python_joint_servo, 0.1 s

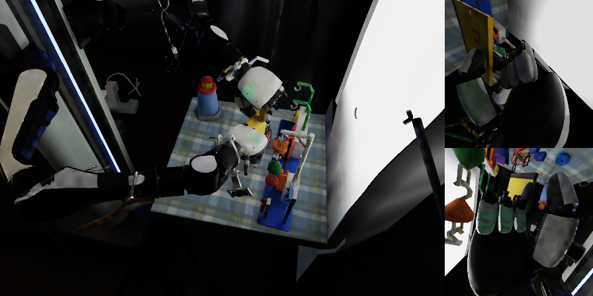R joints -10 -57 74 -100 44 29, 441 -114 158, -45 43 -78, -54 -83 -13, 26, tips 49 104 69, 59 59 79, 27 85 -4, 45 78 -12, 57 81 -32. L joints -4 -76 55 56 43 13, 479 0 209, -7 -38 -92, 90 -43 11, 6, tips 38 -89 70, 39 -60 75, 18 -76 6, 34 -76 -8, 48 -75 -21. Camera 505 -573 815, -13 59 -79, 98 21 0
right.servo_j([-0.172, -1.000, 1.295, -1.743, 0.771, 0.513])
right.gripper.move(0.026)
right.move_thumb(0.049, 0.104, 0.069)
right.move_index(0.059, 0.059, 0.079)
right.move_middle(0.027, 0.085, -0.004)
right.move_ring(0.045, 0.078, -0.012)
right.move_little(0.057, 0.081, -0.032)
left.servo_j([-0.063, -1.332, 0.959, 0.971, 0.748, 0.233])
left.gripper.move(0.006)
left.move_thumb(0.038, -0.089, 0.070)
left.move_index(0.039, -0.060, 0.075)
left.move_middle(0.018, -0.076, 0.006)
left.move_ring(0.034, -0.076, -0.008)
left.move_little(0.048, -0.075, -0.021)

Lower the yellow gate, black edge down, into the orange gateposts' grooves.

right.servo_j([-0.230, -0.992, 1.174, -1.645, 0.649, 0.274])
right.gripper.move(0.035)
left.servo_j([-0.110, -1.445, 1.067, 0.953, 0.947, 0.248])
left.gripper.move(0.000)
